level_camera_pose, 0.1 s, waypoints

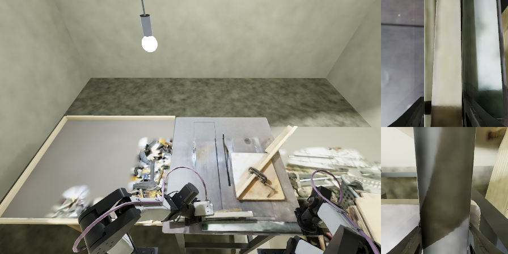R 485 855 198, 17 98 -2, -2 -1 -100, 40. L 51 846 241, 64 77 2, 4 -1 -100, 33. Camera 869, 0 73 68, 100 1 0
R621714299517598498498499400040 L513711310564577502504499400033

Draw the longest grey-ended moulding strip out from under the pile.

R623713299518598500502500400000 L513712312564577503505499400024
